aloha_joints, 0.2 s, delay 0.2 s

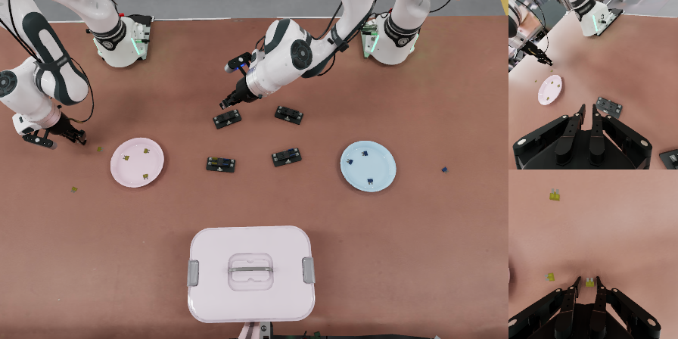R joints 10 13 -22 -155 17 165 -13, 379 -635 14, -1 -1 -100, -26 -97 1, 35. L joints -30 27 -33 -118 -47 166 125, 316 -90 147, -11 -61 -79, -70 61 -37, 18. Camera 869 28 1034, -35 -3 -94, -1 100 -2
[-0.521, 0.480, -0.576, -2.067, -0.816, 2.892, 2.178, 0.21, 0.177, 0.219, -0.383, -2.706, 0.297, 2.883, -0.225, 0.39]

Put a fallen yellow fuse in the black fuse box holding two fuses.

[-0.521, 0.480, -0.576, -2.067, -0.816, 2.892, 2.178, 0.20, 0.140, 0.233, -0.349, -2.700, 0.334, 2.895, -0.286, 0.39]
